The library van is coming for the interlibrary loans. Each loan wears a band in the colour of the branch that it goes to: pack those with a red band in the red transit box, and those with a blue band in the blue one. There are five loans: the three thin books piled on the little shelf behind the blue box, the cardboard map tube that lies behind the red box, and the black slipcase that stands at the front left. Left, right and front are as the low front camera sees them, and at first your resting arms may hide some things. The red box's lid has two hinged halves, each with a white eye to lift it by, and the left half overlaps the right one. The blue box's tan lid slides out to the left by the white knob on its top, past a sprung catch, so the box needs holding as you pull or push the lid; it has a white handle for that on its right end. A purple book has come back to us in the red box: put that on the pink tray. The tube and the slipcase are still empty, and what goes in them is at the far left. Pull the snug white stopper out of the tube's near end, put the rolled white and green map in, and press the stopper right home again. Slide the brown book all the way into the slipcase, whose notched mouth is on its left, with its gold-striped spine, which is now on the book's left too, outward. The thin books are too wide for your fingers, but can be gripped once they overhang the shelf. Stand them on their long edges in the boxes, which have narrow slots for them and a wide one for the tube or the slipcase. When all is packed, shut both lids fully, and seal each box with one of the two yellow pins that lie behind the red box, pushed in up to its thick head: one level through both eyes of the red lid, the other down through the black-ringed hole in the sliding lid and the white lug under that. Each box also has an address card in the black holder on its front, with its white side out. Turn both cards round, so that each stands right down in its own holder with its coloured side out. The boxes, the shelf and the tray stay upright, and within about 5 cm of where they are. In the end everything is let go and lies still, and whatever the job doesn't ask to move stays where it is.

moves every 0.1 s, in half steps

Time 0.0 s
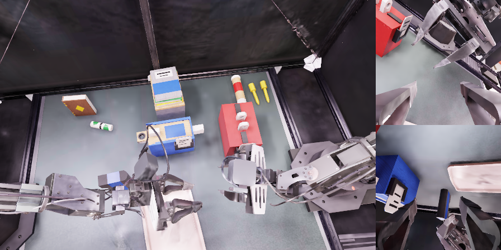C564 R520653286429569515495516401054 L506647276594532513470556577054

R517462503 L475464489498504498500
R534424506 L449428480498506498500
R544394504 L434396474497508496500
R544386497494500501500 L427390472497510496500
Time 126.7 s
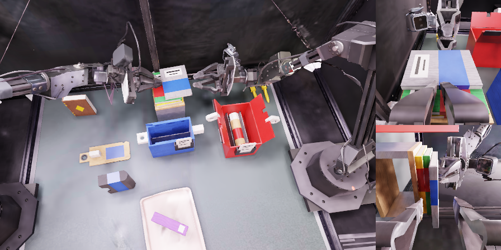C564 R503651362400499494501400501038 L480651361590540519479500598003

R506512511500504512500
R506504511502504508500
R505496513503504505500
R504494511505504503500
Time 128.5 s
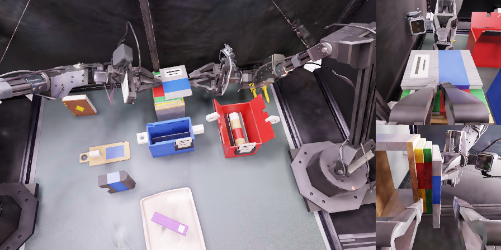C564 R499652364400494497506400499038 L480651361590540519479500598003

R478504494
R478504492
R478504492
R478504492
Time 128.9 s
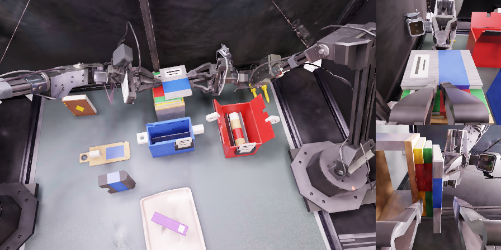C564 R497652364400494497506400499038 L480651361590540519479500598003

R484502493
R491504494
R495504493
R495504495
R495504495
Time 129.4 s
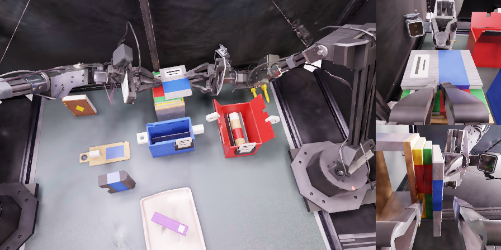C564 R496652364400494497506400499038 L480651361590540519479500598003

R495504495
R497504495
R497502496
hold
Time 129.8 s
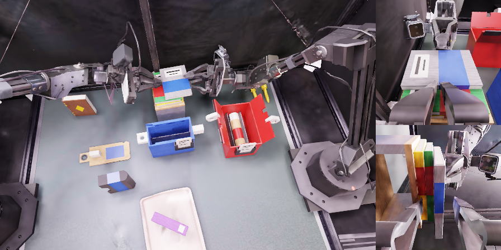C564 R495652363400495497505400500038 L480651361590540519479500598003

hold
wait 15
R500498500502498500462
R500498500500500500462
R500498500500500500477
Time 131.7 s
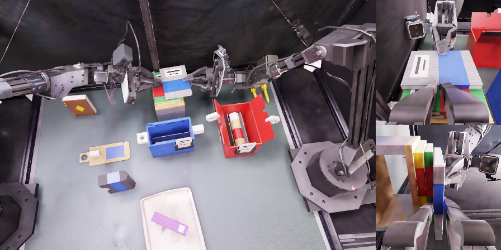C564 R495652363400495496505400500011 L480651362590540519479500598003

R500500500500500500490
R500500500500500500490
R500500500500500500490
R500470500 L487492498
R500440500 L475484497
R502424500 L469478498
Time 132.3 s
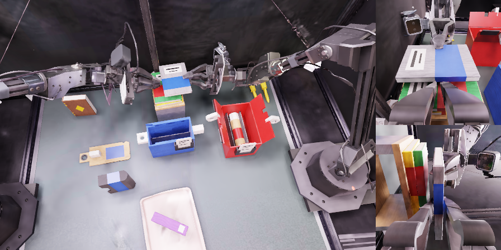C564 R495649363400496496504400501011 L479650360590540518480500598003

R500416490514492497491 L448484496
R498420480520484490491 L430490496
R495438476529480484491 L432500497
R495452476535476483491 L442510497
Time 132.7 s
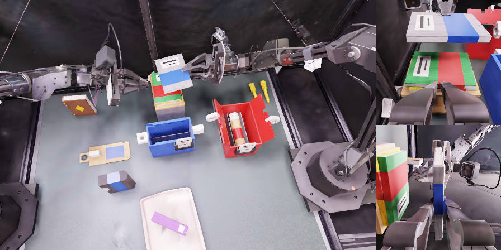C564 R494637360401503486498400490011 L468650358589541518480501598003

R495468476535474481491 L471518496
R493470477535474481491 L489518496
R491474475537474480491 L504512501
R491474473537474482491 L515512505
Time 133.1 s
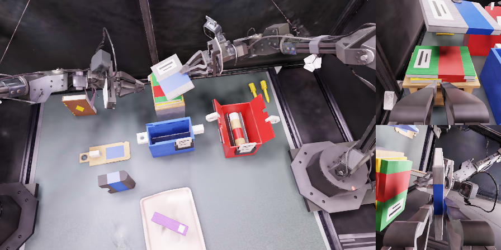C564 R493635356405518474489404473011 L466652358590540519479500598003

R493472475537474482491 L513514502
R493474477535474481491 L509506504
R491472477537474482491 L504502507
R492472479537474482491 L504500507
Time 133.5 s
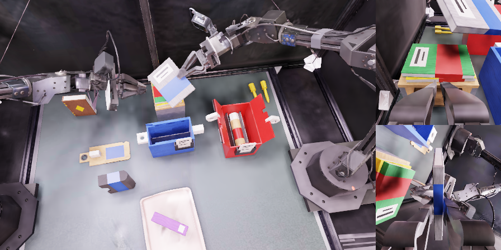C564 R492632350415538463483415450011 L468654357590540519479501598003

R491472477537474482491 L504500507
R494470479537474482491 L504500507
R493470477535474483491 L501500506
R492468479535474483491 L501498506
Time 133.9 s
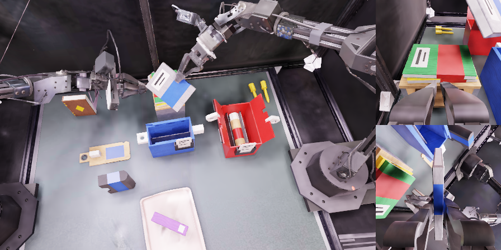C564 R491631346427554459483427434011 L468654358590540519479500598003

R492470481536474485491
R492470481536474485491
R492470479535474483491
R492474479535474483491
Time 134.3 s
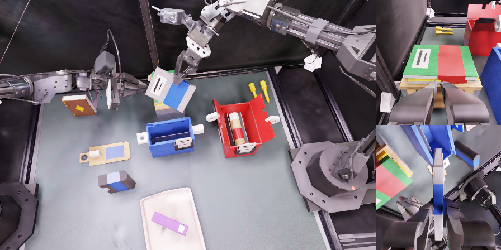C564 R490627342441570460488444418011 L468653358590540519479500598003

R489482478535476483491
R488486480533476483491
R487492478533476481491
R487496478533476481491
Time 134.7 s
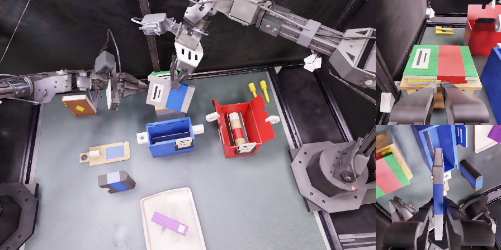C564 R489626336459585468499465406011 L468653358590540519479500598003

R487504474533476481491
R486508472533476481491
R484518471533476481491
R484524469531476484491
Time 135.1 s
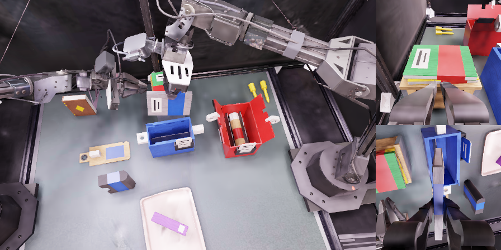C564 R488628331473594479510481402011 L468653358590540519479500598003

R486516480522484489491
R490518490515492495491
R494520499510496498491
R494524499508498498491
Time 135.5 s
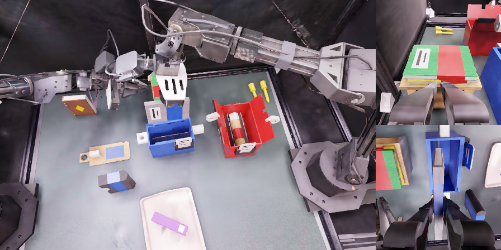C564 R487632328480597487517491402011 L468653358590540519479500598003

R495526497505496497491
R495524495505496497491
R495520497506498499491
R495520497506496499491
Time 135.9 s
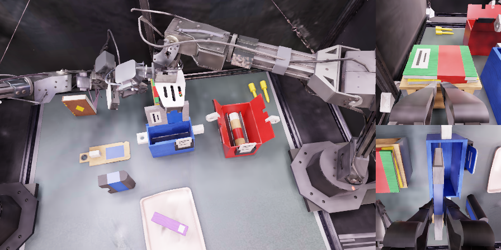C564 R486635327482598490519493402011 L468653358590540519479500598003

R495520497
R495518497504498499491
R496512499
R498506500
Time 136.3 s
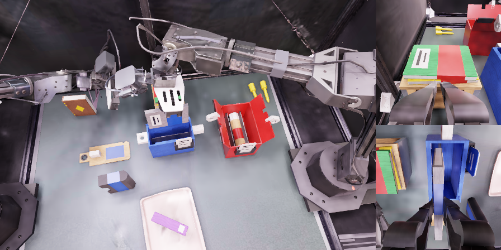C564 R486638326483598491520495402011 L468653358590540519479500598003

R498504500
R496502503
hold
hold
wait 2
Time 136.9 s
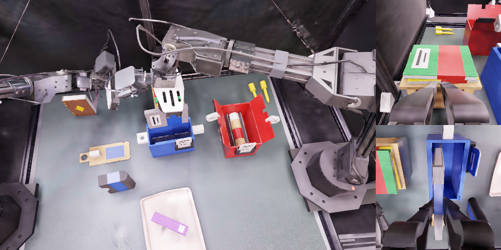C564 R486638326483598492520495402011 L468654358590540519479500598003

hold
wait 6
R500512498504500499491
R500522500508500500491
R501542496506500501491
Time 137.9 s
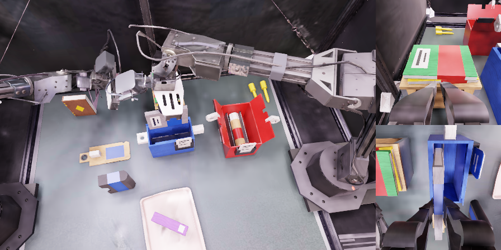C564 R486640327483598494520497402011 L468654358590540519479500598003

R501556496
R500560500504502501491
R500556498505502503491
R500544498
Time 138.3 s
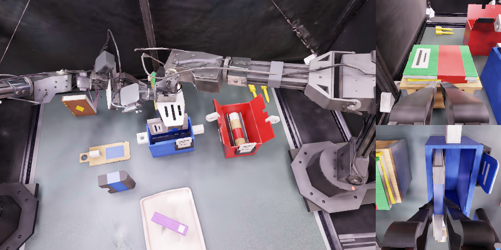C564 R486651326482598497520500402011 L468654358590540519479500598003

R501536496508500500491
R504534497513500502491
R503532493515500501491
R501516496511500502491
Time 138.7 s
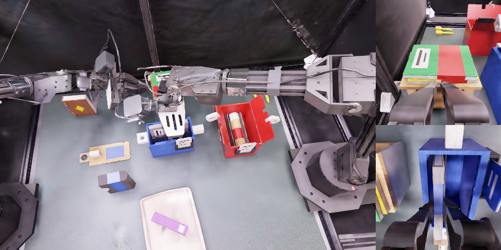C564 R486657325482598502520506402011 L468654358590540519479500598003

R500510498509500502491
R500508500509500504491
R500510500509500504491
R500506498509500504491
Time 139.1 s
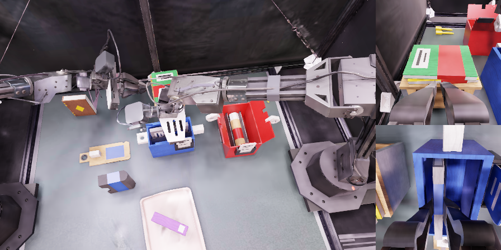C564 R486661325481598508520512403011 L468654358590540519479500598003

R500504498509500504491
R500504500509500502491
R500496500507500503491
R500492502
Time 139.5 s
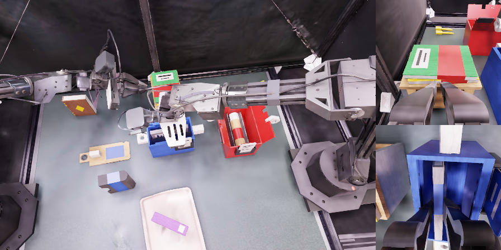C564 R486663324481597512520515403011 L468654358590540519479500598003

R500490502
R500492500
R498490502
R498490500
R500492500
R500492500
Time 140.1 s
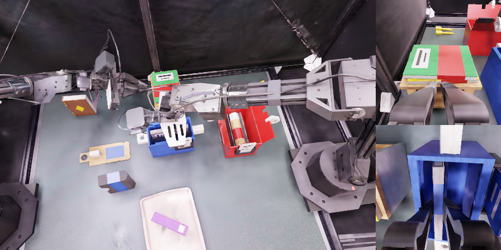C564 R486662325480597512520516403011 L468654358590540519479500598003

R500494500
hold
hold
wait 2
R500498502500500500514
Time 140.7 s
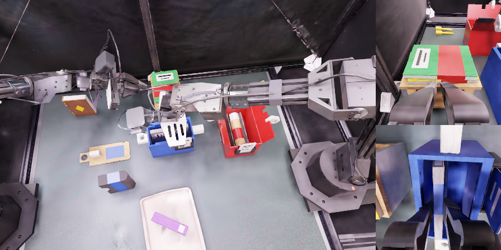C564 R486662325480597512520516403011 L468654358590540519479500598003

R500498500498500500507
hold
hold
hold
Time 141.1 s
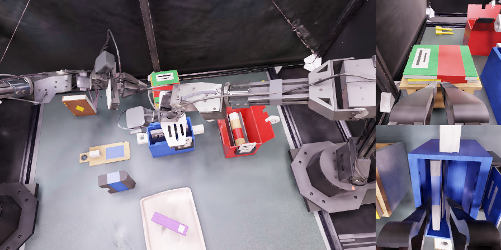C564 R486662324480597512520516403017 L468654358590540519479500598003

hold
hold
R504472501 L504502501500504500500
R506442499 L511500502
R506416499 L513500504500506500500
